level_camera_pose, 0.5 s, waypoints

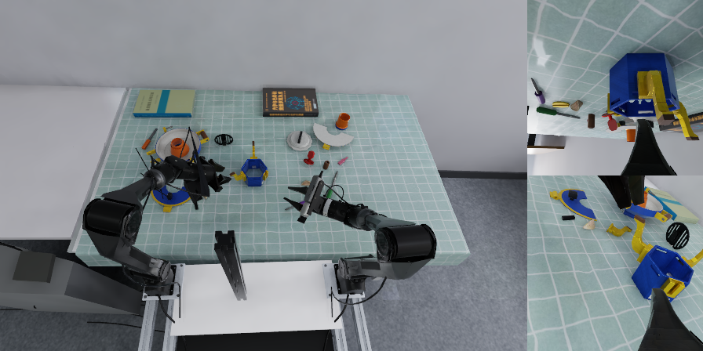R 101 814 425, -81 30 51, 39 -38 84, 31. L -126 842 516, 60 71 37, -50 -2 86, 43. Camera 968, 1 85 52, 100 -2 0
R525703356419530551539462584031 L468711379560571537450498586043

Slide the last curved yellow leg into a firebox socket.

L468709379558577528499466594043
